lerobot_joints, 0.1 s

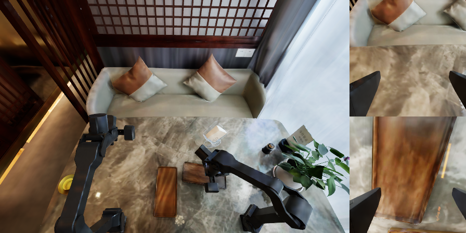R joints 43 88 60 -57 0 133, 205 -123 77, 7 6 -100, -100 2 -7, 86. L joints 1 69 75 -43 1 0, 355 312 294, 79 -1 -62, 0 -100 1, 86. Camera -42 61 877, 63 -2 -78, -1 -100 2
{"right_j1.pos": 42.5, "right_j2.pos": 87.7, "right_j3.pos": 59.9, "right_j4.pos": -56.8, "right_j5.pos": 0.4, "right_j6.pos": 133.2, "right_grip.pos": 100, "left_j1.pos": 1.0, "left_j2.pos": 69.5, "left_j3.pos": 74.6, "left_j4.pos": -43.2, "left_j5.pos": 1.3, "left_j6.pos": 0.2, "left_grip.pos": 100}

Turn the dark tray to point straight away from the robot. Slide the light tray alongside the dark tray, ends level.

{"right_j1.pos": 44.5, "right_j2.pos": 88.8, "right_j3.pos": 59.0, "right_j4.pos": -57.4, "right_j5.pos": 0.0, "right_j6.pos": 140.6, "right_grip.pos": 100, "left_j1.pos": 1.0, "left_j2.pos": 69.5, "left_j3.pos": 74.6, "left_j4.pos": -43.2, "left_j5.pos": 1.3, "left_j6.pos": 0.2, "left_grip.pos": 100}
